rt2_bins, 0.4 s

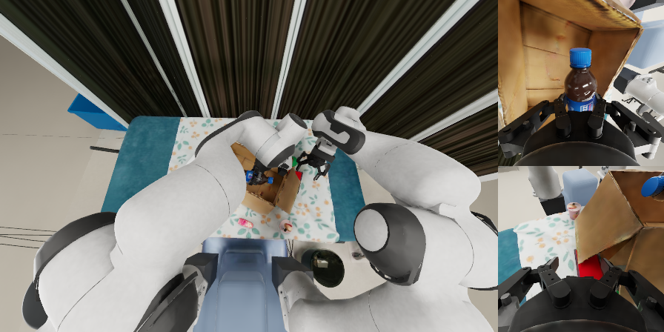R 503 -286 113, -57 31 -76, 47 88 0, 85. L 456 -20 180, -26 38 -89, -94 12 33, 53. Camera 249 -12 842, 36 1 -93, 5 -100 1

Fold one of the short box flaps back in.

0 128 128 128 128 128 128 0 129 126 160 128 128 128 217
